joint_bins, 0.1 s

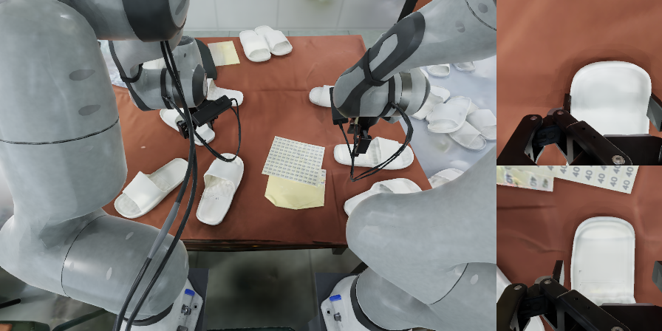R joints -35 9 28 -148 -9 155 96, 443 -272 60, 0 0 -100, 100 -7 0, 87. L joints -13 25 9 -132 -10 156 -40, 521 210 9, 0 0 -100, -72 70 0, 75. Camera -111 12 710, 58 4 -81, 4 -100 -2

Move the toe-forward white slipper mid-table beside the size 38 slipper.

128 128 128 128 128 128 128 254 128 127 128 128 128 127 128 102
